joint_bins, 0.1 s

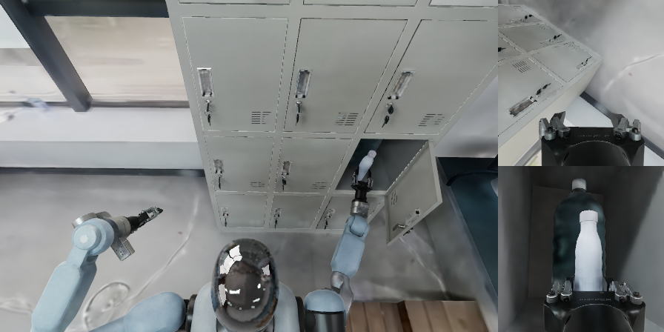R joints -42 72 52 65 13 14 -13, 687 -552 629, 95 -24 18, -24 -97 0, 47. L joints -30 25 27 -132 -9 -35 69, 329 342 816, 57 -20 -80, -37 80 -47, 78. Camera -101 -7 1778, 56 1 -83, 2 -100 0

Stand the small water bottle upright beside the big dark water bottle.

128 128 128 128 128 128 128 26 128 128 128 128 128 128 128 193
